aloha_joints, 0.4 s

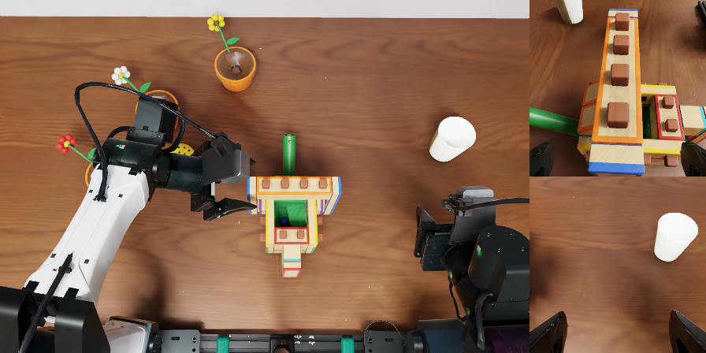R joints 5 25 37 -47 2 1, 207 -244 224, 81 2 -58, 3 -100 1, 61. L joints -10 85 59 -47 58 68, 264 60 198, 2 -85 -52, -100 -4 2, 75. Camera 24 31 901, 34 0 -94, 0 -100 0
[-0.180, 1.483, 1.030, -0.827, 1.006, 1.182, 0.82, 0.088, 0.444, 0.649, -0.828, 0.031, 0.018, 0.67]

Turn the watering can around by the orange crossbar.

[-0.232, 1.492, 1.046, -0.772, 1.024, 1.144, 0.84, 0.088, 0.443, 0.648, -0.827, 0.034, 0.024, 0.68]
